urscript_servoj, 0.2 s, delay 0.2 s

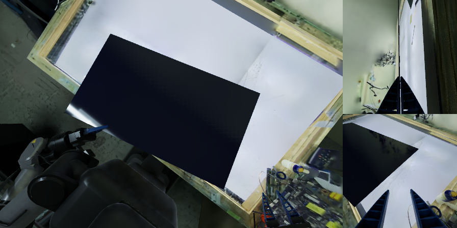R joints 35 -70 -62 -112 51 -76 39, 301 -362 177, 53 62 -58, 75 -66 -1, 41. L joints 80 30 24 -121 -19 -72 123, 98 290 75, 82 -56 -12, -17 -3 -99, 2. Camera 351 18 714, -5 10 -99, 58 -80 -11
servoj([0.6186, -1.2290, -1.0780, -1.9502, 0.8936, -1.3200, 0.6885]) # right
rq_move(152) # right
servoj([1.4019, 0.5298, 0.4242, -2.1196, -0.3336, -1.2481, 2.1390]) # left
rq_move(250) # left

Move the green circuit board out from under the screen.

servoj([0.6531, -1.2669, -0.9838, -1.9200, 0.8135, -1.3179, 0.5039]) # right
rq_move(153) # right
servoj([1.5008, 0.7070, 0.6670, -2.2213, -0.1700, -1.1447, 1.9491]) # left
rq_move(255) # left
